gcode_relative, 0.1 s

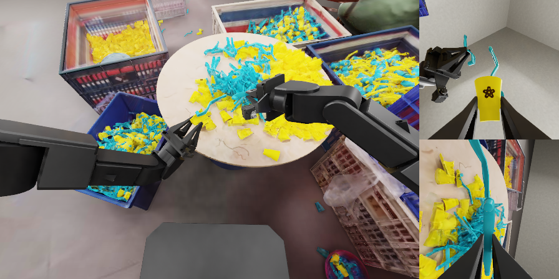R 587 -83 205, 65 54 -53, 49 23 84, 10. L 523 68 154, 63 -63 46, 70 71 0, 28. Base. Camera 217 23 596, 49 1 -87, 2 -100 0

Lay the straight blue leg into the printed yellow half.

T1 G91 G1 X-9.4 Y13.4 Z8.4 A2.6 B-5.6 C2.3 S0.0
T2 G91 G1 X0.0 Y0.0 Z0.0 A0.0 B0.0 C0.0 S0.0
